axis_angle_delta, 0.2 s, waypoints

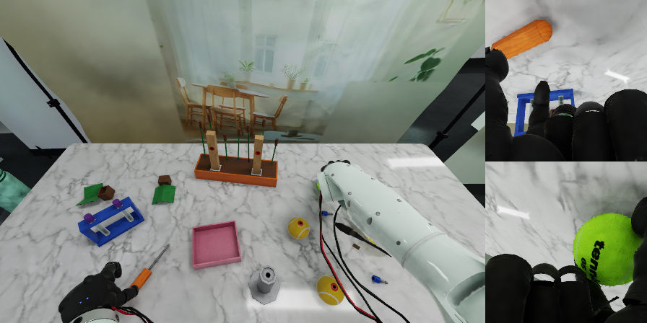R 583 -323 22, 0 0 -100, -87 50 1, 56, tips -12 -103 204, -7 -176 194, -10 -130 105, 7 -131 92, 23 -123 99. L 274 270 59, 31 -16 -94, 47 88 0, 45, tips -34 116 208, -38 177 193, -21 130 100, -12 126 85, 11 123 92. Camera 170 -11 611, 68 0 -74, 0 -100 0

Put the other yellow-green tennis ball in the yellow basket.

right position: 0.0 0.0 0.0; rotation: 0.43 -0.01 -0.90 0.1; gripper: 1.2
left position: 0.0 0.0 0.0; rotation: 0.36 -0.93 0.07 0.1; gripper: 4.8; thumb: 0.1 0.0 0.0; index: 0.0 0.0 0.0; little: 0.0 0.0 0.0
